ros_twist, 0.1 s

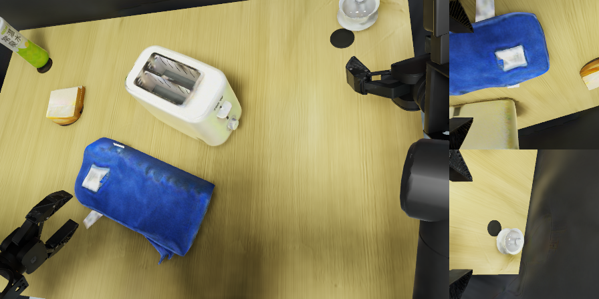R 476 -331 214, 77 21 -60, 25 -97 -2, 108. L 212 292 113, 78 -22 -59, 49 -38 79, 105. Camera 147 -209 712, 29 26 -92, 8 -96 -25

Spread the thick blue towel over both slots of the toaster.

right_twist: {linear: {x: 0.000, y: 0.000, z: 0.000}, angular: {x: 0.00, y: 0.00, z: 0.00}}
right_gripper: {position: 0.108}
left_twist: {linear: {x: -0.042, y: -0.052, z: -0.021}, angular: {x: -0.21, y: -0.01, z: 0.09}}
left_gripper: {position: 0.104}
